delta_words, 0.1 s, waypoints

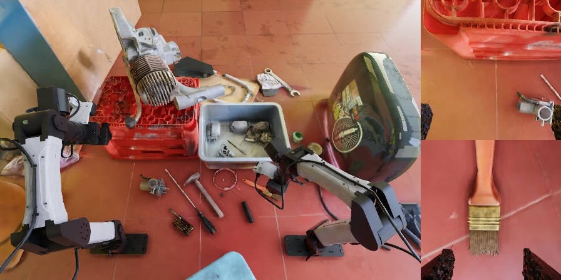R 238 863 345, -5 100 4, 47 -2 88, 53. L -379 621 421, 3 88 48, 100 -3 -2, 94. Camera 937, -1 84 54, 100 1 0

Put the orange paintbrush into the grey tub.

R left 4 down 5 away 1 ccw 1 tipleft 1 open 1 L right 0 tipaway 0
